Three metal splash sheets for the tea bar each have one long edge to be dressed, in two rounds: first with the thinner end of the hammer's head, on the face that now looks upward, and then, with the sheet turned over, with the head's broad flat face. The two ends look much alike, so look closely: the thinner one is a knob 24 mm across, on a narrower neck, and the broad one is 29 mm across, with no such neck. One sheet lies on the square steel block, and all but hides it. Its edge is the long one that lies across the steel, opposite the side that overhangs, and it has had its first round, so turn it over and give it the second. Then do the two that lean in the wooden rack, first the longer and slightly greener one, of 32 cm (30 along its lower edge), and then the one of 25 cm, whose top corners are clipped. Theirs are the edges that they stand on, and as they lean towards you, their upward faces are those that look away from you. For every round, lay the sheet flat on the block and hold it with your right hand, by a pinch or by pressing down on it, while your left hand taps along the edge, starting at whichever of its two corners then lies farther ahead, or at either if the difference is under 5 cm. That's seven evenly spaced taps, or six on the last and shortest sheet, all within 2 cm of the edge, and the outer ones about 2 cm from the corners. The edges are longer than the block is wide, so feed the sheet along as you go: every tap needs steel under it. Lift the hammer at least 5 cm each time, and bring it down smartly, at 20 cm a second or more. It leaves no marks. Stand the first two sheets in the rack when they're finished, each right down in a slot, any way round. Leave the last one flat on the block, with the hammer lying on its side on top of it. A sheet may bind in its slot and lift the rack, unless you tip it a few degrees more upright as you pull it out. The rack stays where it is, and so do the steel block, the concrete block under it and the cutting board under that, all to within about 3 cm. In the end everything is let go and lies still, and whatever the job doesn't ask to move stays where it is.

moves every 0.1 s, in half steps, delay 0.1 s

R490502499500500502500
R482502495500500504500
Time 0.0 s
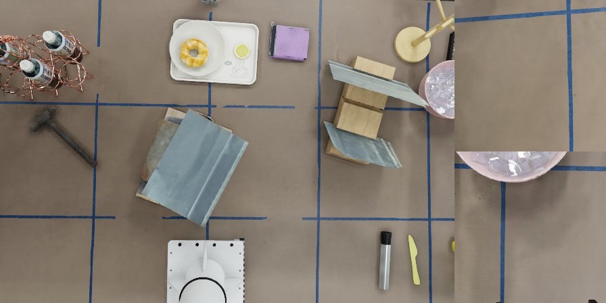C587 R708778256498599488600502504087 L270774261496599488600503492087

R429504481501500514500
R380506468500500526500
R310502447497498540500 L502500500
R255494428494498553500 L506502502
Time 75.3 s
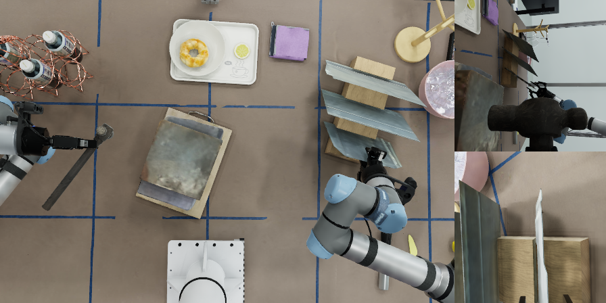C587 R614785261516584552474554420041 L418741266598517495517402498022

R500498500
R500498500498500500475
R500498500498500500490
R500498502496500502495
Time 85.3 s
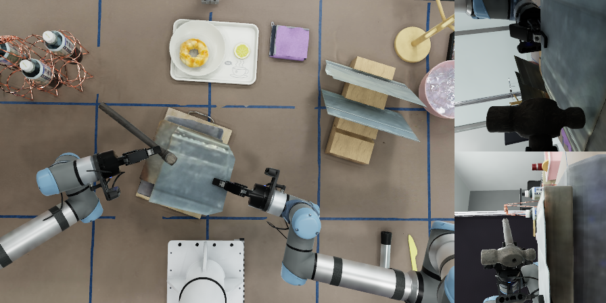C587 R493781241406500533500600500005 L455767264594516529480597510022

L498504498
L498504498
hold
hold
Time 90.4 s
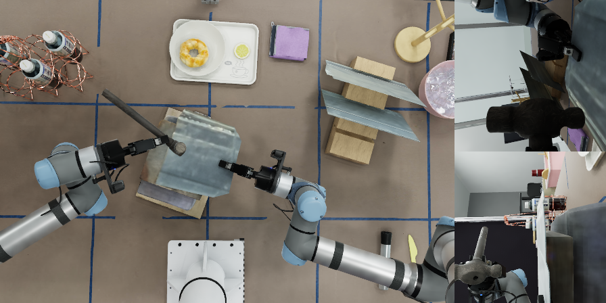C587 R498781255406500534500600500005 L462752270593522529476597505022

L457594483
L530430504
L552350470
L550326433
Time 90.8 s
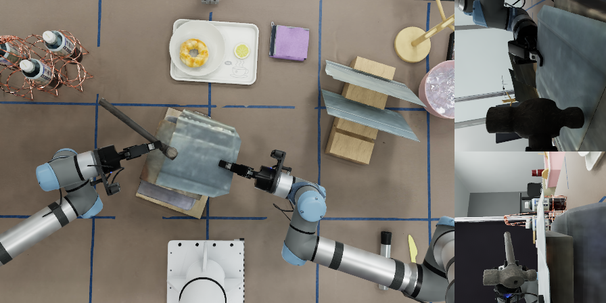C587 R498781255406500534500600500005 L458763268593522529476597505022

L507412425
L465516428
L420638437
L386726448
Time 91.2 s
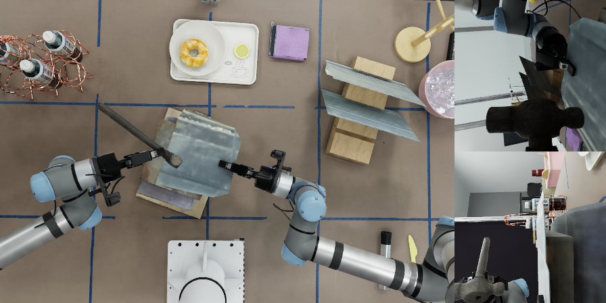C587 R498781255406500534500600500005 L459753261593522529476597505022

L452592475
L526430498
L550348469
L550324433
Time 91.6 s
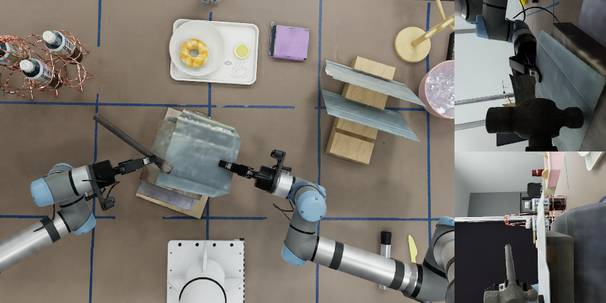C587 R498781255406500534500600500005 L455763257593522529476597505022

L507414427
L465516432
L420638443
L386724452
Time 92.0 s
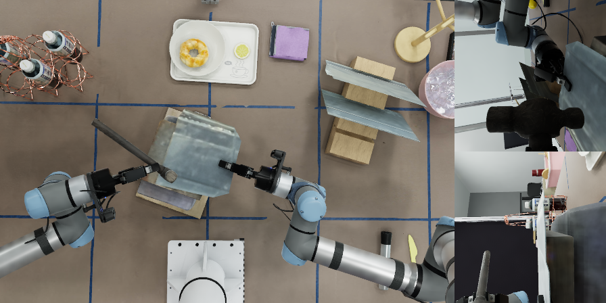C587 R498781255406500534500600500005 L455754250593522529476597505022

L452592477
L526430498
L553374506
L555374508
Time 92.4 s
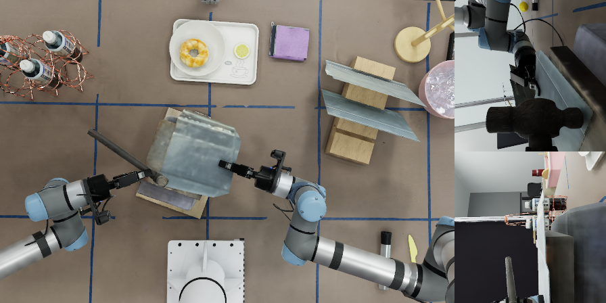C587 R498781255406500533500600500005 L451763248593522529476597505022

L534412506
L518452501
L508476499
L504488500
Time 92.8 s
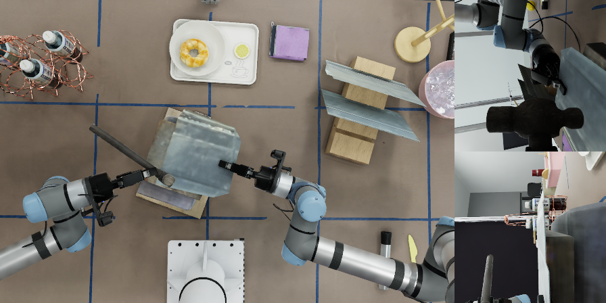C587 R498781255406500533500600500005 L455753248593522529476597505022

L502494498
hold
hold
hold
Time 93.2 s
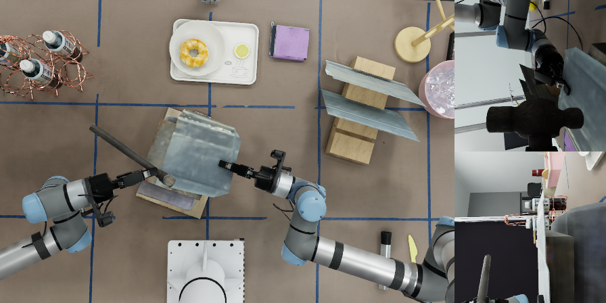C587 R498781255406500533500600500005 L456751248593522529476597505022

L498504500
L498504500
L498504500
L500504500
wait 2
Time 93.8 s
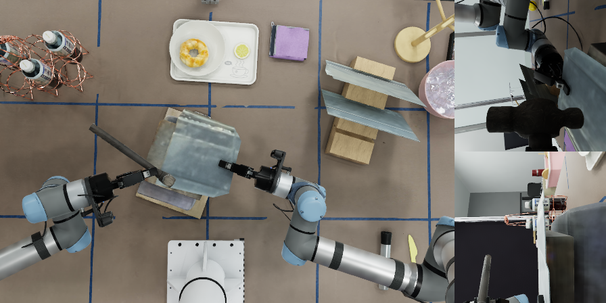C587 R498781255406500533500600500005 L455752248593522529476597505022

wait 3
L500492500
L500484500
L488462507
L475440512
R498492500 L436430532
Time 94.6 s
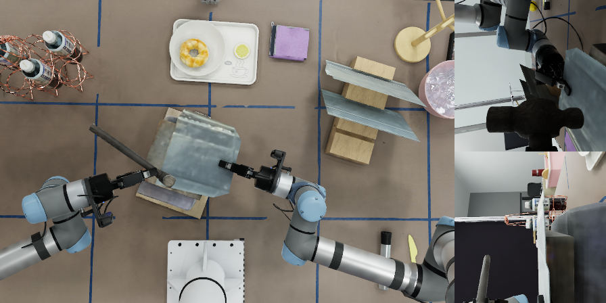C587 R498781255406500533500600500005 L455750248593522529476597505022

R498484502 L403424547
R491454513495500488495 L366440563
R486424525493500478495 L343456575
R473382544483502457495 L333472577
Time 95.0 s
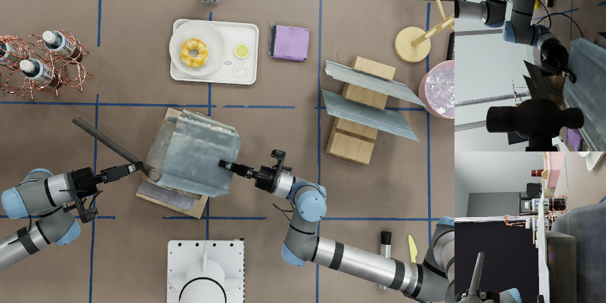C587 R498780255406502534501600499005 L445742253593522529476597505022

R464352559478504439495 L331488578
R471372550480504447495 L372494559
R472360556482510435495 L401498545498500502490
R481388541486508447495 L438498528
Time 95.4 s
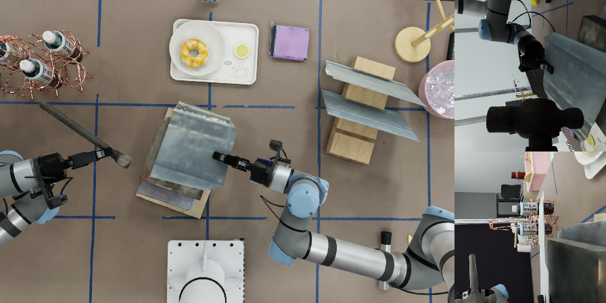C587 R493766261409523534521597492005 L427740262593521529476597505022

R475368552485514431495 L451500521
R472346558494510412495 L467500514494498498490
R468322564501506392495 L477500510490498497490
R476310556510484375495 L484500507467496490490
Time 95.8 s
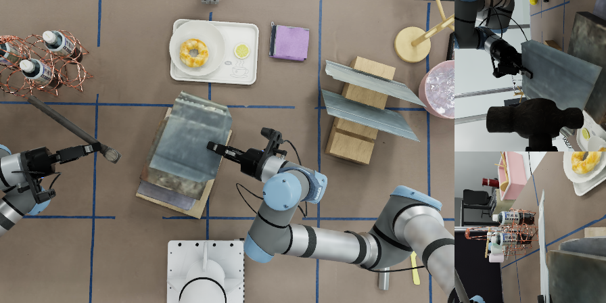C587 R490752268420549536547587486005 L421740265593522529476597504022

R483300543513462363495 L490502505449494483490
R492318523517430365495 L492502503414490474490
R498340506513406373495 L494504502387486465490
R502382496517384397495 L494506502359484459490
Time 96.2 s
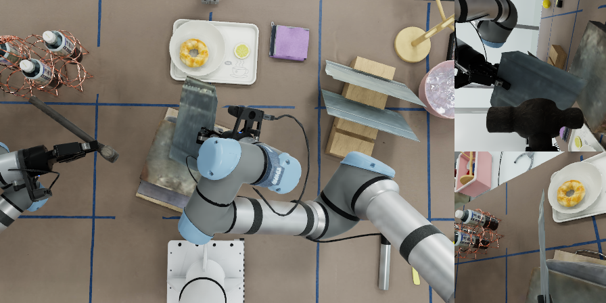C587 R487732275453582532586550500005 L419740265594522527482597484022

R501420492520370416495 L494506502341484457490
R502450494528358436495 L492506503329484457490
R500470496533350448495 L492506505319484458490
R500484498537346457495 L492508505311484461490
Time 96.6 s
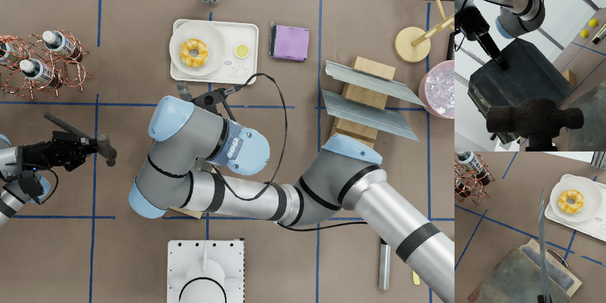C587 R488722274474594521587514547005 L419741265596520520500573431022

R500490500538344463495 L492508505301484463490
R498496500544342469495 L492508505293486466490
R498500500549342477495 L492508505283486469490
R496522502567342489495 L492508503276488471490
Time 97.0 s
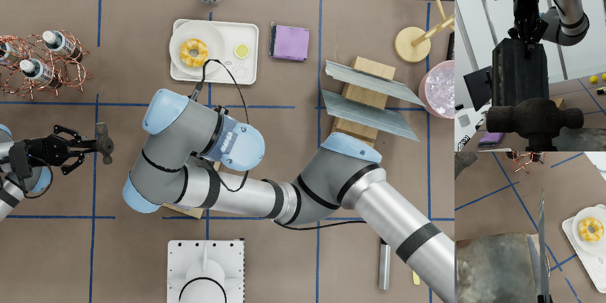C587 R488720274475595520533489594005 L418742266598517512511508401022

R496546502582340504495 L490510503268488476490
R496590502604346519495 L490510503264490480490
R492624497618350532495 L490510505260492484490
R495656482625372546495 L490510505275494487490
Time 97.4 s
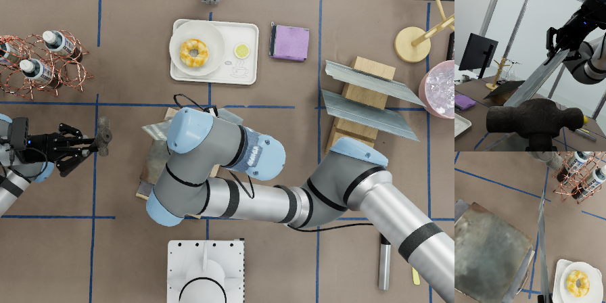C587 R487728275455584530471455585005 L418742266599514505512447416022

R498674466626394558495 L490508505287496492490
R507684425615422572495 L504508506319496494490
R515684395600442581495 L517508509350498498490
R517640401571462569495 L519506509388498500490
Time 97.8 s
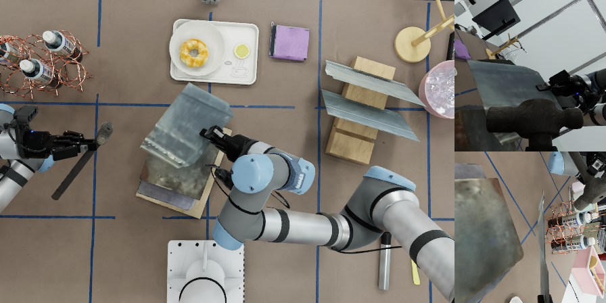C587 R487750272424552538460416536005 L418743266599511498510407465022

R527642370559472572495 L561506516424500499490
R534646343551476575495 L600508523458500501490
R537632339540482565495 L656510532478500499490
R537620339532484554495 L701514539490500501490
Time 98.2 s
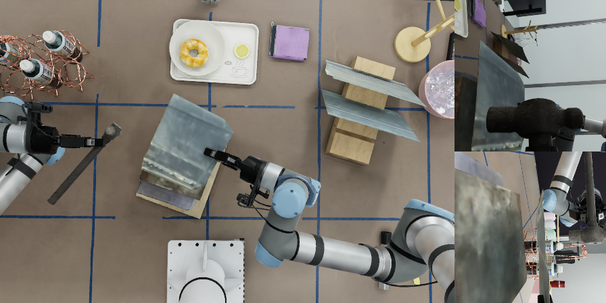C587 R488765261410523537480403512005 L424744267599510495510401494022

R535594365521490539495 L727516543
R529570396512494525495 L740516544
R520548435507496514495 L713514540
R511536461503498508495 L685512534
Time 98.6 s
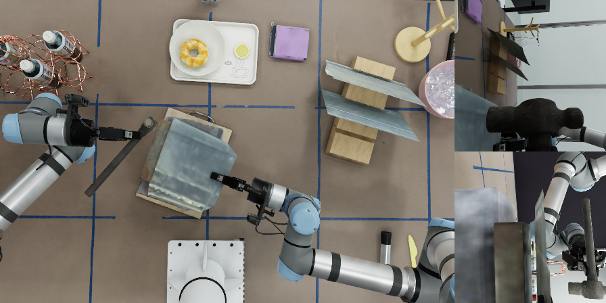C587 R492778244406502534498400501005 L449746272599510495510401497022

R505524480 L630508523
R501516488 L585506516
R500510494 L549504509
R500506496 L526502506
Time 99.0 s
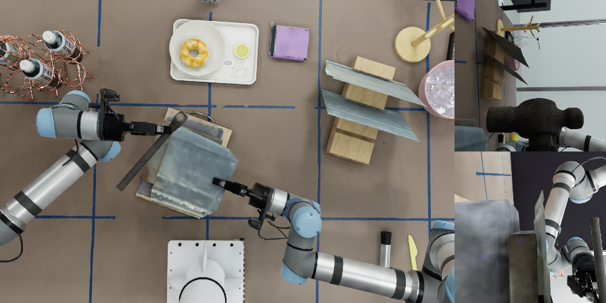C587 R493781241406499533501400500005 L468747276599510495510401497022

R500504496 L512500503
R500504496 L506500502
R500502496
hold
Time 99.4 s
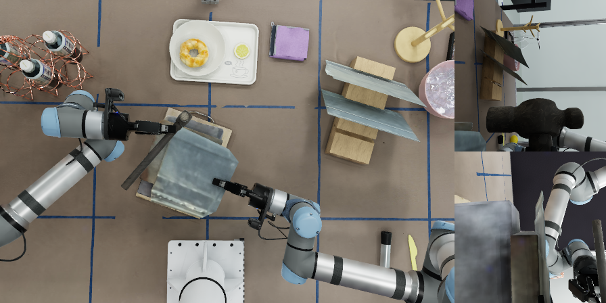C587 R493781241406499533501400500005 L469747276599510495510401497022

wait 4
L483540489
L464582476498500498490
L425666451
L391738429
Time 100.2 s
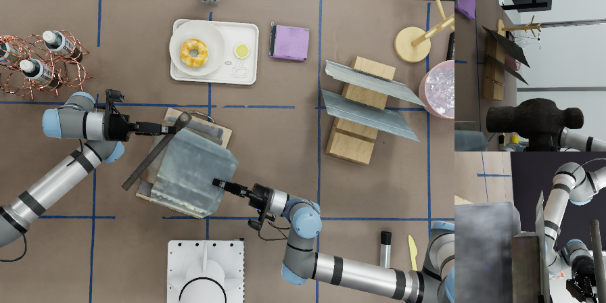C587 R493782240406499533501400500005 L468751275599510495510400497022

L454596471
L525432518
L546350497
L543324461
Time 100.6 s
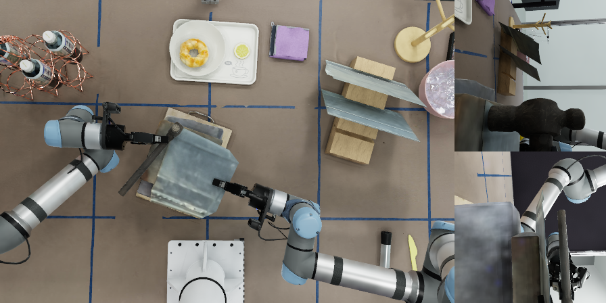C587 R493781240406499533501400500005 L463764271599509495509400498022

L502414440
L461518426
L417638421
L386730417
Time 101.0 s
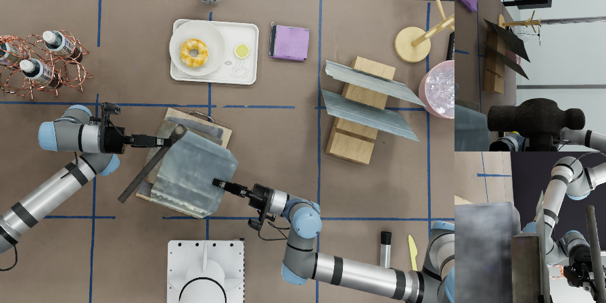C587 R493781240406499533501400500005 L465752266599509495509400498022

L450594465
L523432510
L545350491
L543324457
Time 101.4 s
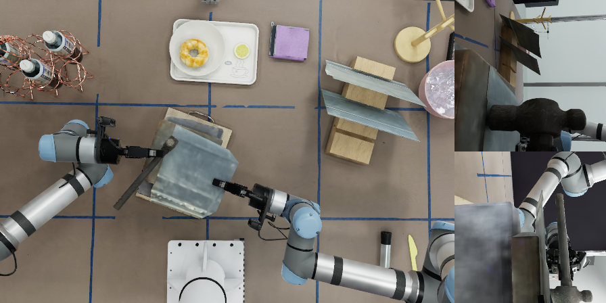C587 R493781240406499533501400500005 L459764261599509495509400498022

L502416438
L461518430
L419638427
L387728427
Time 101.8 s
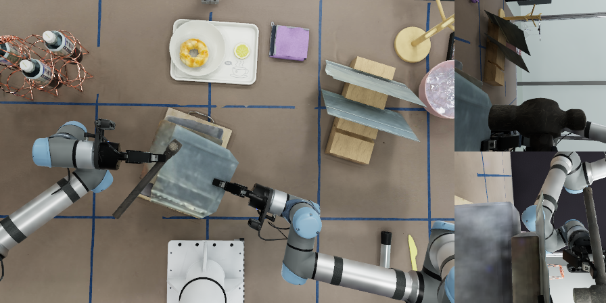C587 R493781240406499533501400500005 L461752255599509495509400498022

L452594467
L523432508
R500498500 L550362523
R500494500 L552346527
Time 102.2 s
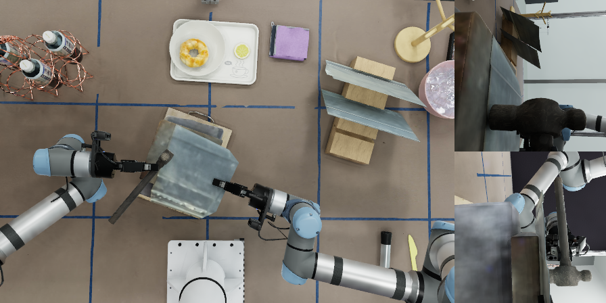C587 R493781240406499533501400500005 L455764251599509495509400498022

R502488506 L536384526
R505484512 L524426522
R510486529 L518458525
R515490543 L516478527
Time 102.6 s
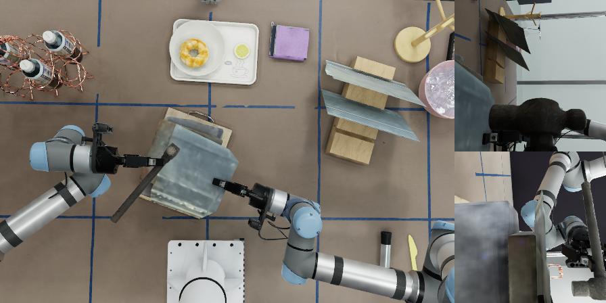C587 R493780241406499533501400500005 L461749254599509495509400498022

R520494557500498498495 L514488525
R522498565 L510496525
R522500565 L505500520
R520500561 L503500514
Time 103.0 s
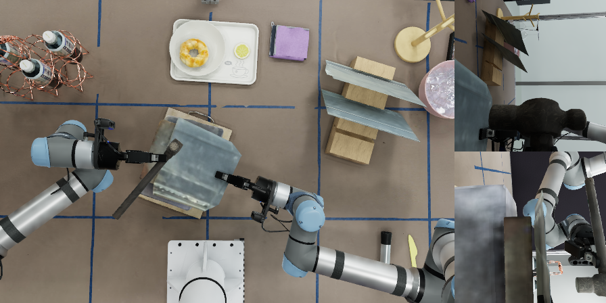C587 R496779248405500532500400500005 L463747257599509495509400498022

R515506545 L501500508
R510510531 L498500504
R505514520
R503516510
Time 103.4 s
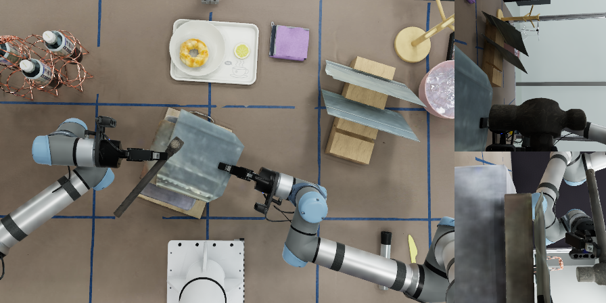C587 R498780253405500532500400500005 L464747258599509495509400498022

R500512506
R500508504
R500506502
R500504502
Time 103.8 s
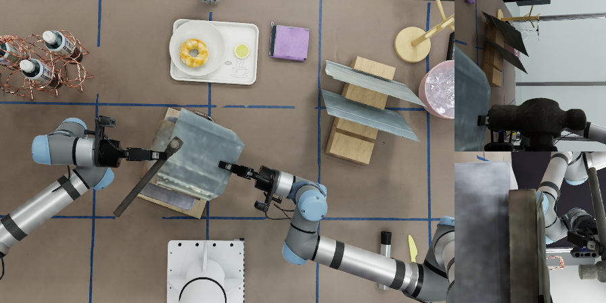C587 R498781254405500532500400500005 L463747258599509495509400498022

hold
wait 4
L483542491498500504490
L467582482495498510490
L427666463495498510490
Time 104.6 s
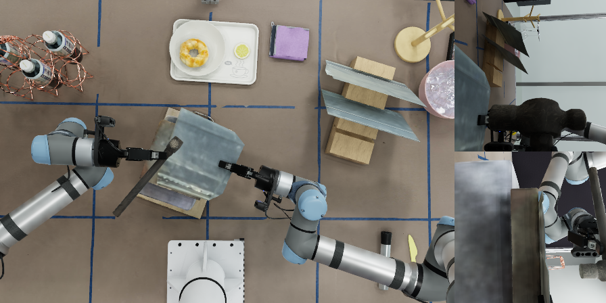C587 R498782254405500532500400500005 L462748258599510495510400498022

L394736445495500508490
L458594477
L533430512
L555348484
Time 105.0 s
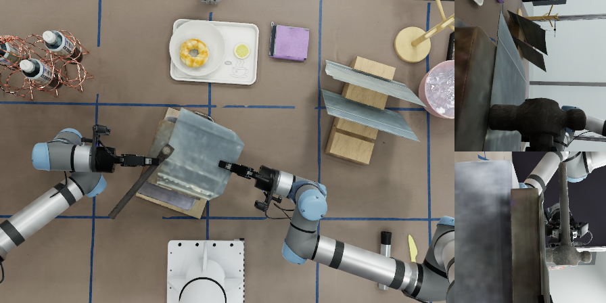C587 R498782254405500532500400500005 L454767254599513495513401501022

L552322444
L509412429
L467514426
L421636429
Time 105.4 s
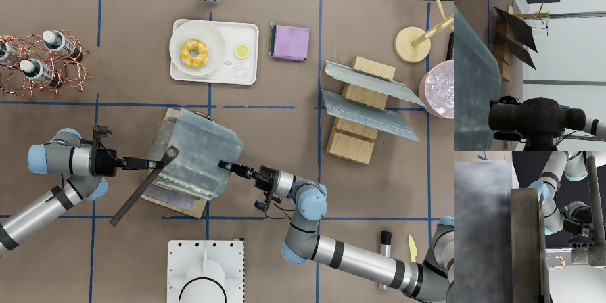C587 R498782254405500532500400500005 L459750249599514495514401501022

L389726433
L454592469
L528430504
L553348478
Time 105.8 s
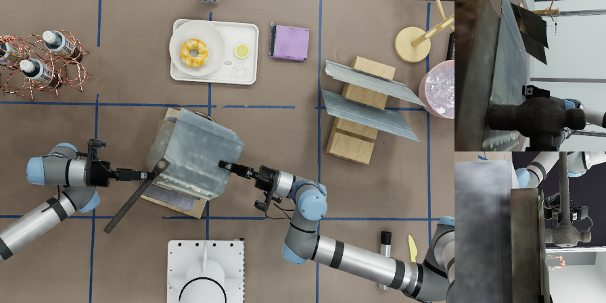C587 R498781254405500532500400500005 L451767244599514495514401501022

L550322442
L509414429
L467516430
L423638435
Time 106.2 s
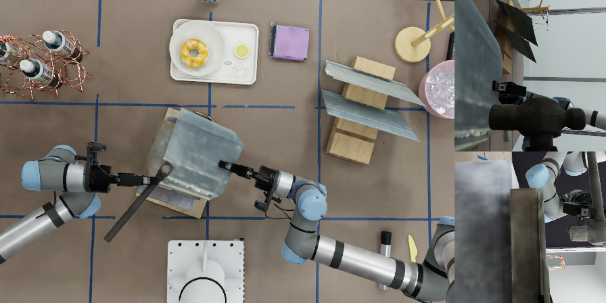C587 R498781254405500532500400500005 L456750240599514495514401501022

L390726441
L454592473
L528430502
L555372512
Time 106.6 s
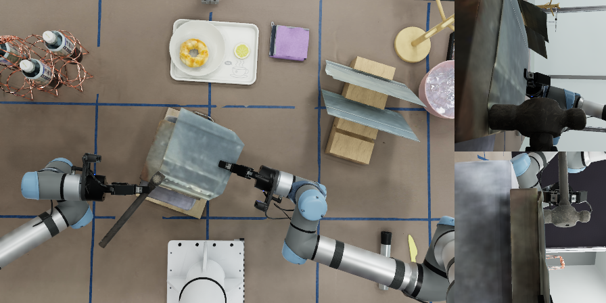C587 R498781254405500532500400500005 L448767234599514495514401501022

L555372514
L537410510
L520452505
L510476501
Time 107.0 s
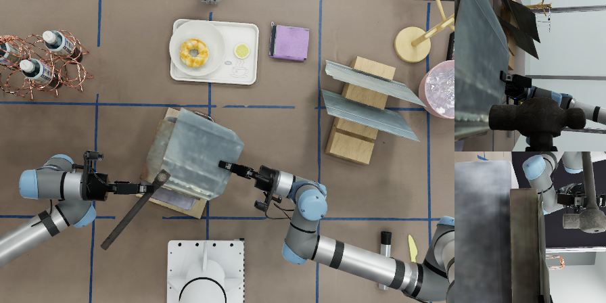C587 R498781254405500532500400500005 L454753236599514495514401501022

L504490500
hold
L498506498
L498508500
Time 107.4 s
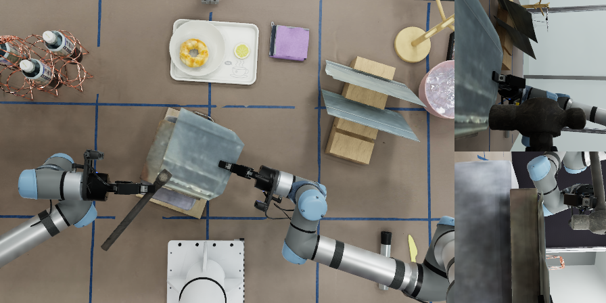C587 R498781254405500532500400500005 L455750236599514495514401501022

L498508500
L498508500
L498506498
L500504498
hold
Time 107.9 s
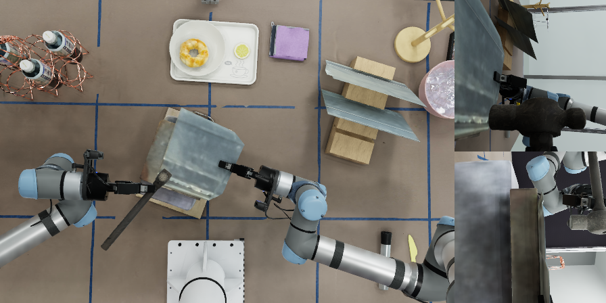C587 R498781254405500532500400500005 L455751236599514495514401501022

hold
hold
hold
R500500500500498500526 L502498502
R500500498500498500526 L502498504
